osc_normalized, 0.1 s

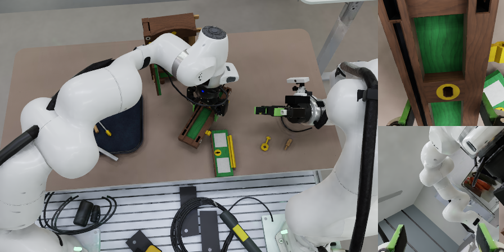R 328 -281 192, -12 91 39, 50 39 -77, 85. L 401 -115 60, -22 6 -97, -57 -82 7, 73. Camera -163 -29 1156, 43 -2 -90, -8 -100 -1

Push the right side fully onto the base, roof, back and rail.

[0.000, 0.000, 0.000, 0.000, 0.000, 0.000, -1.00, -0.015, 0.047, 0.074, -0.108, -0.002, 0.014, 0.22]
